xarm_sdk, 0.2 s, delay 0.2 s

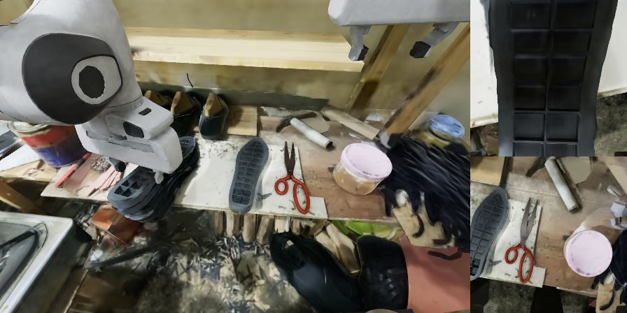R 334 -224 329, 2 -1 -100, 4 -100 1, 78. L 304 193 114, -17 4 -98, -36 -93 3, 78. Camera 39 7 437, 68 -3 -74, -4 -100 0
right.set_servo_cartesian([333.6, -224.0, 328.5, 179.4, -1.1, 2.1])
right.set_gripper_position(850)
left.set_servo_cartesian([304.3, 192.7, 113.9, 178.5, 9.9, -21.6])
left.set_gripper_position(848)

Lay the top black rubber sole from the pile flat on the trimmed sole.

left.set_servo_cartesian([300.2, 195.8, 92.9, 178.2, 10.7, -21.5])
